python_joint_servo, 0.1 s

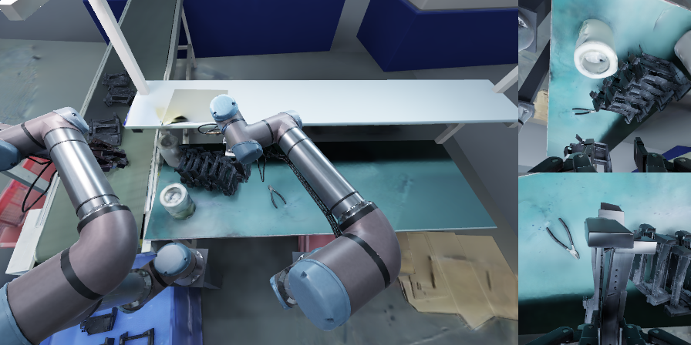R joints 121 -93 94 -102 -104 35, 410 45 354, 29 -11 -95, 10 99 -9, 18. L joints 131 -98 92 -62 -134 119, 298 474 407, 24 -71 -66, 93 37 -5, 45. Camera -127 -23 1032, 53 -1 -85, 3 -100 2
right.servo_j([2.108, -1.621, 1.633, -1.780, -1.813, 0.614])
right.gripper.move(0.018)
left.servo_j([2.287, -1.702, 1.614, -1.079, -2.334, 2.069])
left.gripper.move(0.045)

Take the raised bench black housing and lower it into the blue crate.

right.gripper.move(0.000)
left.servo_j([2.269, -1.713, 1.600, -1.053, -2.348, 2.079])
